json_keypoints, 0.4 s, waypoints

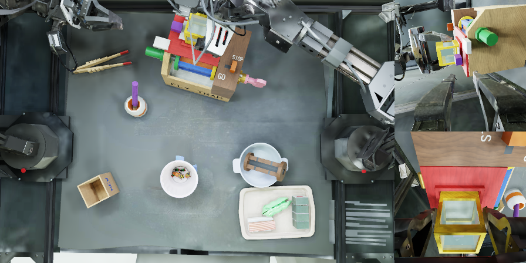R 275 -13 201, 10 42 -90, -97 26 2, 63. L 298 191 203, -28 -95 -15, 8 13 -99, 21. Camera -8 -1 910, 6 0 -100, 1 -100 0
{"right": {"points": [263.4, -63.1, 309.3, 315.2, -23.7, 200.2, 234.6, -2.2, 201.6]}, "left": {"points": [330.9, 305.3, 220.2, 299.4, 194.0, 182.2, 296.2, 188.6, 223.2]}}

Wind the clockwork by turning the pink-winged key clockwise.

{"right": {"points": [244.6, -113.6, 369.4, 300.0, -63.0, 266.6, 218.8, -40.6, 268.4]}, "left": {"points": [330.9, 305.3, 220.2, 299.3, 194.0, 182.4, 296.1, 188.7, 223.1]}}
